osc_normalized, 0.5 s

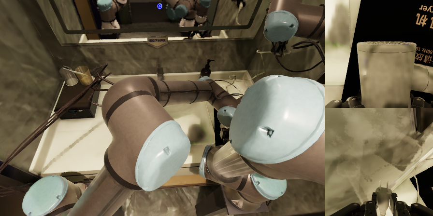R 445 -525 372, 13 -49 -86, -70 57 -43, 26. L 221 -365 25, -13 0 -99, 1 -100 0, 66. Camera -115 9 777, 60 -5 -80, -7 -100 1

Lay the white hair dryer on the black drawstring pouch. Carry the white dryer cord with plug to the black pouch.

[0.000, 0.000, 0.000, 0.000, 0.000, 0.000, 1.00, -0.003, 0.005, -0.018, 0.000, 0.000, 0.000, 0.41]
